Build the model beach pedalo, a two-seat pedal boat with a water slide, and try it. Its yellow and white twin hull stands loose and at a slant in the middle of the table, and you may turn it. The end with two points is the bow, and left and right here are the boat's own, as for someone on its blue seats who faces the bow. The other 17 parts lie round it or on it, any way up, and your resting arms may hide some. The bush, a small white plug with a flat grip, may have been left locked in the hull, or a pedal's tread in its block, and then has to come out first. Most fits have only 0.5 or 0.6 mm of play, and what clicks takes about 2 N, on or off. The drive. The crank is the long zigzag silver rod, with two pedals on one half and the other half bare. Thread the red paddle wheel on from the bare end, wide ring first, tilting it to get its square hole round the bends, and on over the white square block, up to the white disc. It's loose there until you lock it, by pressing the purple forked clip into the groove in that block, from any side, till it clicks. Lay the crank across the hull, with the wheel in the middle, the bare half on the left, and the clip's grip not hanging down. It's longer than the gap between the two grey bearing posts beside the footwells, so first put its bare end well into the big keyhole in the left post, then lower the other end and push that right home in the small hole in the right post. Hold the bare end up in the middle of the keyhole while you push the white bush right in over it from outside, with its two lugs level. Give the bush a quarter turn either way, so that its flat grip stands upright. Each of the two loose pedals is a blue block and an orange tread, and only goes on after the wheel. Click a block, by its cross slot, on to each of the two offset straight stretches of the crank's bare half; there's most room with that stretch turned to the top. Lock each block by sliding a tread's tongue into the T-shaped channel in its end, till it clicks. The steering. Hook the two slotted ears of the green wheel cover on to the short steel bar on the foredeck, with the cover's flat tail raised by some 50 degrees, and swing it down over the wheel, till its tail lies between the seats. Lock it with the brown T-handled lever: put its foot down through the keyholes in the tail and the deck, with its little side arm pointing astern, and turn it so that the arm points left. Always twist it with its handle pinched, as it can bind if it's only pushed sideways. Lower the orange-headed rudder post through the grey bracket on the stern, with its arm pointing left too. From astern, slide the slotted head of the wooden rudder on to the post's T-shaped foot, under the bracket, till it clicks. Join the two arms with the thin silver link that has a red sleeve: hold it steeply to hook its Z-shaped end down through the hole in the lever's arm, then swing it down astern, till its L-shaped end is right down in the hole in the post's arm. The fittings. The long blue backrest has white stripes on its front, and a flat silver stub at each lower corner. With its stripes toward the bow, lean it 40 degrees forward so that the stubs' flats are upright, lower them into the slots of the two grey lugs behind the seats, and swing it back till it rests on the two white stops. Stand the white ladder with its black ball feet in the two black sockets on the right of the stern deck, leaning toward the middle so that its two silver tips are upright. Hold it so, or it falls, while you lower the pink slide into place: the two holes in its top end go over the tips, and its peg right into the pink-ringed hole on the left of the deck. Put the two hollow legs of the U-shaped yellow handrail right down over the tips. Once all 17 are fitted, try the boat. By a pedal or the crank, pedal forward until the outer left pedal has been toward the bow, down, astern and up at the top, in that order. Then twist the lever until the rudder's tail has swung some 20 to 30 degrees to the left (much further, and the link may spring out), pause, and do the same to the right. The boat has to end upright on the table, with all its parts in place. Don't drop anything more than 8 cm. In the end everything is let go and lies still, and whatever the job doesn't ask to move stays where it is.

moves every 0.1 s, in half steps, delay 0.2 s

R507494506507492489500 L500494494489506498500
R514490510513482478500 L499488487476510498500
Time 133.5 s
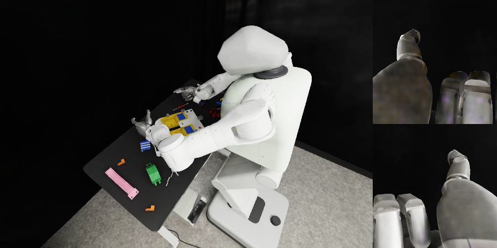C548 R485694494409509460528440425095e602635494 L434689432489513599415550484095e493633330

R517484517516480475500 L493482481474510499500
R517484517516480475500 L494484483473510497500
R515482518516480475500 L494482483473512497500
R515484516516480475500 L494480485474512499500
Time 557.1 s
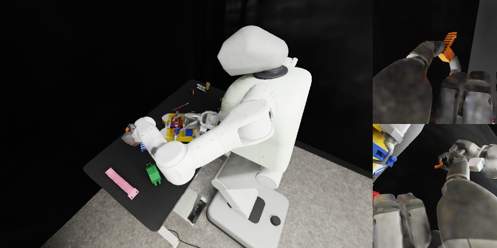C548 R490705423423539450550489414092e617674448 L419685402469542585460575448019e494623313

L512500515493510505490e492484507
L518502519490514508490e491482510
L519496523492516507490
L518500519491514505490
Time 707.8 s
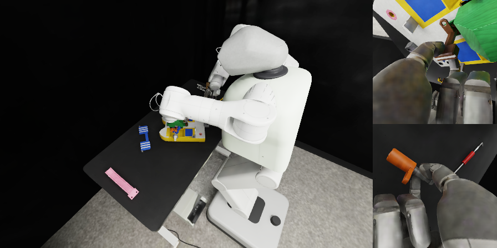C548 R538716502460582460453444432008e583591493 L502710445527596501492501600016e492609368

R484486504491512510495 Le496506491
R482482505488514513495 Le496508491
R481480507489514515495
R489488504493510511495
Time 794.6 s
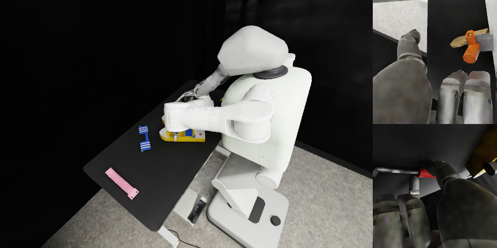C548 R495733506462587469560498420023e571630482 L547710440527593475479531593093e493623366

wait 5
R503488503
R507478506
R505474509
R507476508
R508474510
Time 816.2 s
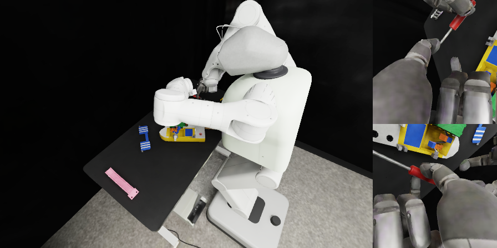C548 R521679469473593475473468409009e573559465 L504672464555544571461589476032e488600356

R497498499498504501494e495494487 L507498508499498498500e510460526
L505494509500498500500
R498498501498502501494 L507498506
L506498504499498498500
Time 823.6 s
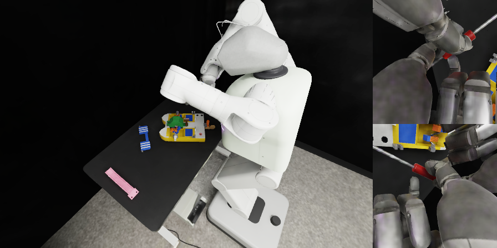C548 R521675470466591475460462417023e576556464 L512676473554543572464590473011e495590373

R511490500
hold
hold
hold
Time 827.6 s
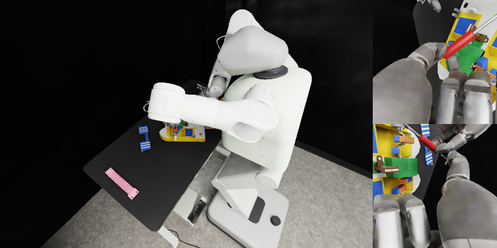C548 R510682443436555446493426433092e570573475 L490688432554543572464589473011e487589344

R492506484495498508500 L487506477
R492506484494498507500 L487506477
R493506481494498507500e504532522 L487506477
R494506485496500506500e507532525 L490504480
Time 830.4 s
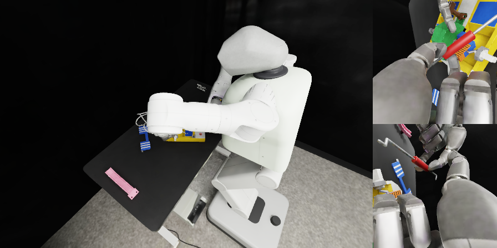C548 R498691418429509430531415458092e575621488 L481692415554543572464590473011e487590333

R498510494497500503500
R496504491497500503500
R496502491497500503500
R497502493498500505500e522532500
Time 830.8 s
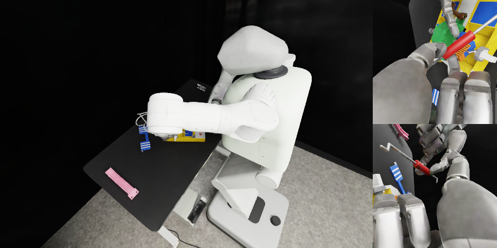C548 R498692415430504429534415461092e577627487 L481692415554543572464590473011e487590333

R497502493e529538502
R499508496498500501500
R498502494
R498502494497498503500
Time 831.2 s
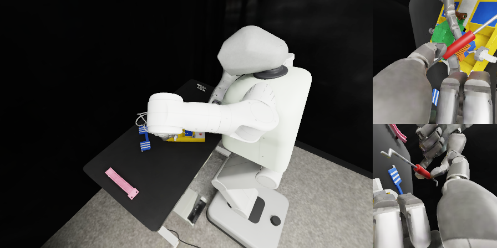C548 R497693414430501429537415462092e580632487 L481692415554543572464590473011e487590333

R498502494e523532498
R497502493497500503500e529536498
R499506496
R498502494
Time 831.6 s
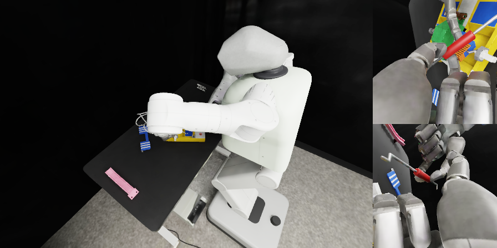C548 R496693413430498428539415464092e582635486 L481692415554543572464590473011e487590333

R498502494499500503500
R498502494497500503500e521528494
R498502494e524530495
R500506500
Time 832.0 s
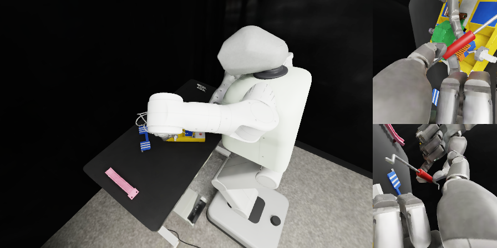C548 R496693412431497428540415465092e583638486 L481692415554543572464590473011e487590333

hold
hold
hold
R502496512500498500500
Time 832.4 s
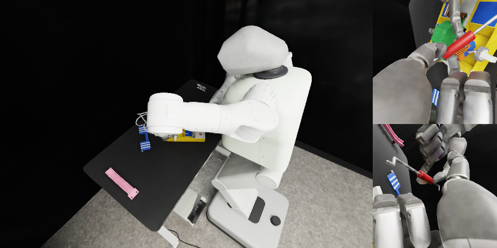C548 R496694411430496428540415466092e586641486 L481692415554543572464590473011e487590333

R502492523499496498500
R502490529
R502490527500498496500
R502492527
R502490527499496496500e523488515
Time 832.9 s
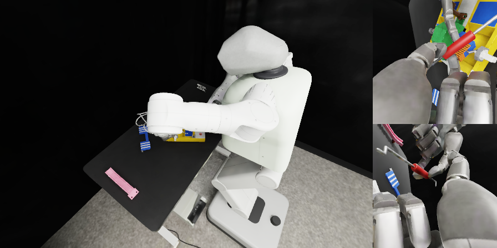C548 R496692416432497427539414467092e588638488 L481692415554543572464590473011e487590333

R504490526e523488515
R503492525499498498500
R493492522500496496500
R487492522500496494500
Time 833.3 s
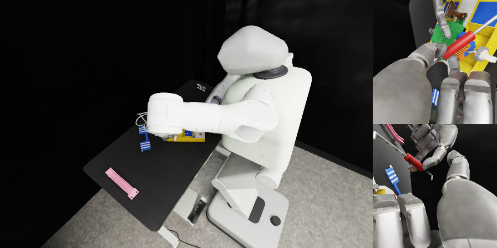C548 R497690421434498425538413468092e591634491 L481692415554543572464590473011e487590333

R483490523497496493500
R485492523497494493500
R485490523500494494500
R485490523500494494500
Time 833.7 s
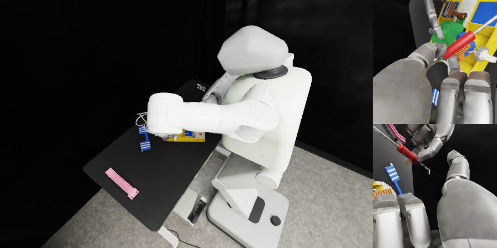C548 R494688426437501423535411471092e591630493 L481692415554543572464590473011e487590333

R483490523500494494500
R489494515
R484496508498496494500
R477498507497494493500
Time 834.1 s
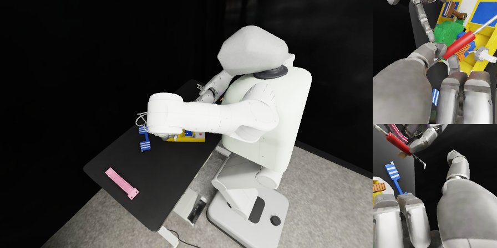C548 R491687430440504420533410471092e589626494 L481692415554543572464590473011e487590333

R473494508498494494500
R473494508499494492500
R472494506499494492500
R472494506498494494500
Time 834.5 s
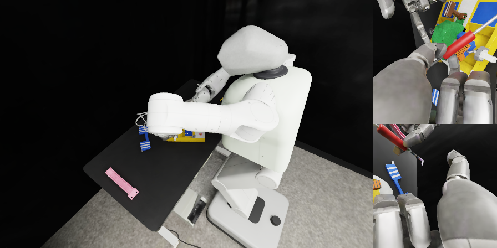C548 R486686432443506418529408474092e587624493 L481692415554543572464590473011e487590333

R472494506498494494500
R480494503498496494500e477484491
R480498497499496496500e475486490
R474500495500496496500
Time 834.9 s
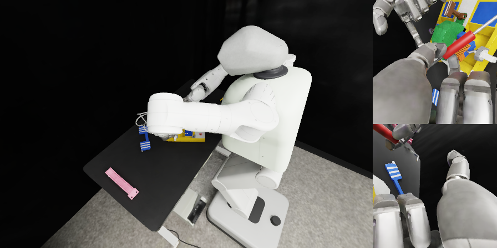C548 R480685433447507415525406476092e581622491 L481692415554543572464590473011e487590333

R473500491500496494500
R471500492498494494500
R471500492498494494500
R473500491498496494500
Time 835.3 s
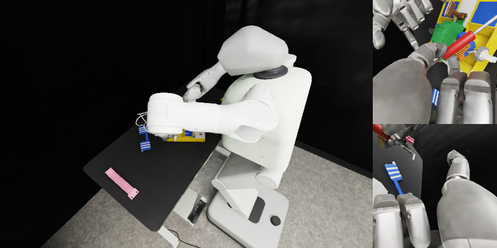C548 R475686433450509414522405477092e576621488 L481692415554543572464590473011e487590333

R475500490499496496500
R480500493
R484500491499498496500
R483502489
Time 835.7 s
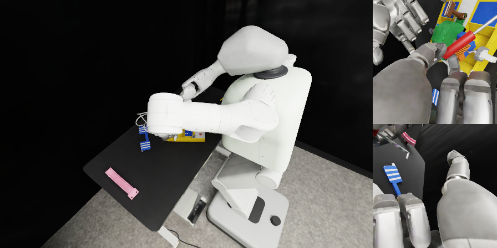C548 R469686431453510412520404478092e571621485 L481692415554543572464590473011e487590333

R484502487499498498500
R487504488
R488502490499498498500
R490502491
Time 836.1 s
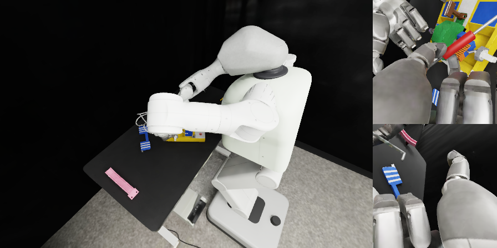C548 R467686430454511412518404478092e568622482 L481692415554543572464590473011e487590333

R490500491
R491502493499498498500e484490487
R491502493e484490487
R491498493
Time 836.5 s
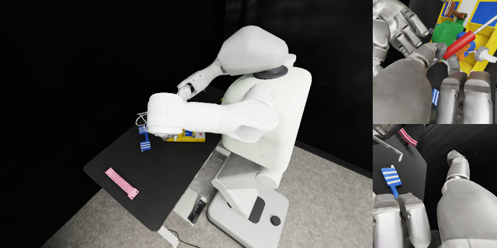C548 R464687428455511411517404479092e566622480 L481692415554543572464590473011e487590333

R493500494
R494502496
R494502496499498498500
R496500495
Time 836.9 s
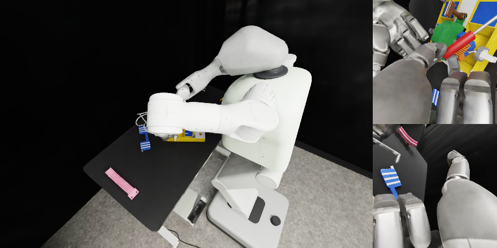C548 R463687427456512411517404479092e564622478 L481692415554543572464590473011e487590333

R495500493
R494500496
R494500496
R494500496e489492489
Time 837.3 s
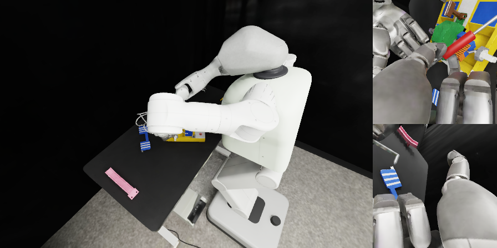C548 R461687426456512411517404479092e562622476 L481692415554543572464590473011e487590333

R495500493497498499500e488492490
R493498494
R494502496
R497502497
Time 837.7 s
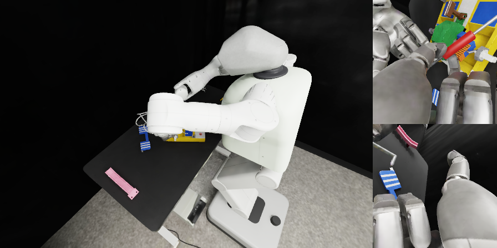C548 R460687426457511410517404480092e561621475 L481692415554543572464590473011e487590333

hold
hold
hold
hold
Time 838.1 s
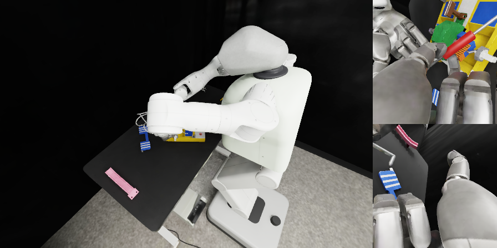C548 R460688425457511410517403480092e561621474 L481692415554543572464590473011e487590333

R510498505 L503500503503502503493
R519496512501498502500 L507500506505506507493
R522496519 L507500508505506507493
R524496519501498504500 L507500508505506507493
R522496519 L507500506503506507493
R523496517501500504500 L507498506503506507493
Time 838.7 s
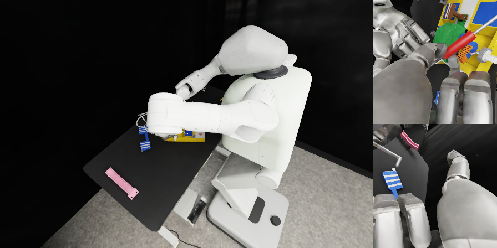C548 R464687427458511410518404480092e563620478 L482692416555543572460589478011e487590333

R523496517502500506500 L507498508505508507493
R519498516 L507500506504506505493
R519500516501498504500e509486512 L507500506504506505493
R521502516e511486513 L507500508503506507493
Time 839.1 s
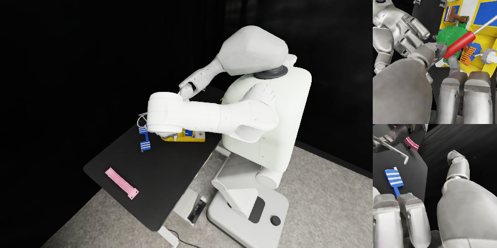C548 R469686431458510410521404480092e568618483 L483692418556543570454587483011e487590334

R522500517501498504500 L507500508503506507493
R523502517 L507500508504506505493
R523502517500500504500 L507500508504506505493
R523502517500498504500 L509500507505506507493
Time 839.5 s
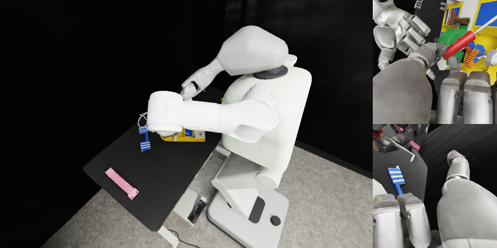C548 R474687434460510409523405479092e570616485 L485692419557544569449585488011e487590335

R523502517 L509500507505506507493
R518500514501500504500 L507500506502506506493
R520502514502498506500 L505500507503506507493
R523506515 L507498506505506507493
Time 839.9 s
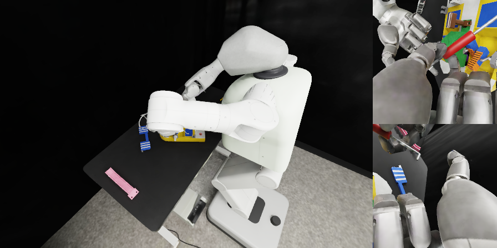C548 R479687437460509409526406480092e574616488 L486692421559545567445583493011e487590336

R523506517501498504500 L508500505505506507493
R523504517 L507500508505506507493
R523504517500500504500 L507500508505506507493
R523504517 L507500508503508507493
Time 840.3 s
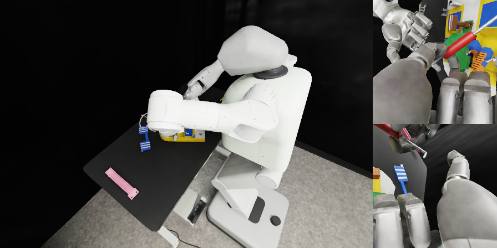C548 R484688440461509408528406479092e578615491 L488692422559545566440580498010e487590337

R523506517501498504500e509488507 L507500508502508506493
R520504514e506488504 L507498506504506505493
R518502513 L507498506504504505493
R522504513501498504500 L507500506505506507493
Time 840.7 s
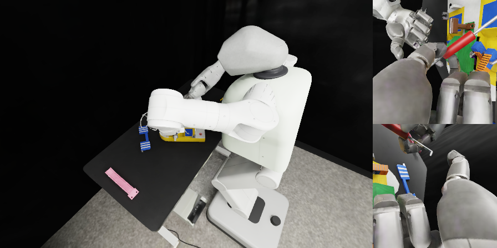C548 R488689443462508408531407479092e581614493 L489691424561546565437578504010e487591339

R523504515 L507500508505506507493
R523506517500498504500 L507500508503506507493
R523506517 L507500508503506507493
R523506515501498504500 L507500508505506507493
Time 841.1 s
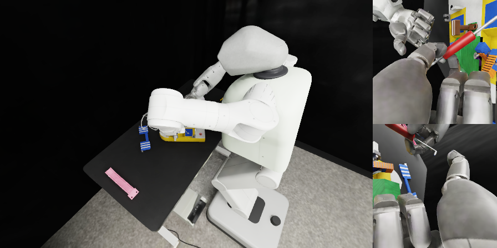C548 R492690445463507407533408479092e583614494 L491691425561547564434575508010e487591340

R523504515 L509500507505508507493
R520504514 L507500506504506505493
R520506514501498504500 L505500507502504506493
R522508513 L507500506503506507493
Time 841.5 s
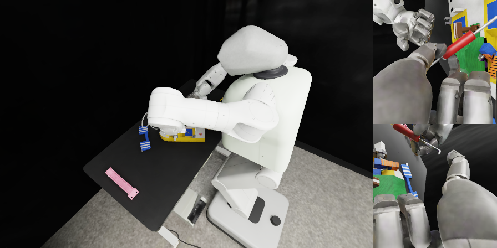C548 R497691448464507407535409480092e587614496 L492691426562548562431571514010e487591341

R523510515500500504500 L509498507505508507493
R523508515 L507498508505506507493
R525510514501498504500e506494504 L507500508505506507493
R523508515e505494502 L507500508505506507493
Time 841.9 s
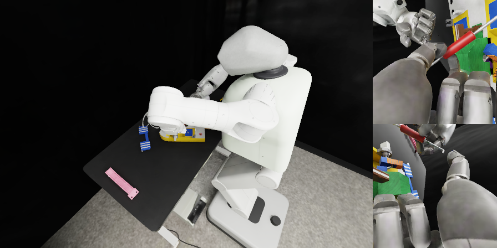C548 R502693451464506407538410480092e590614497 L494691428562549561428567519010e487591343

R520506514501498504500 L507500508505506507493
R519506512 L507500506502506506493
R519510512501498502500 L505500507502506506493
R520512514500498504500 L505498507505506507493
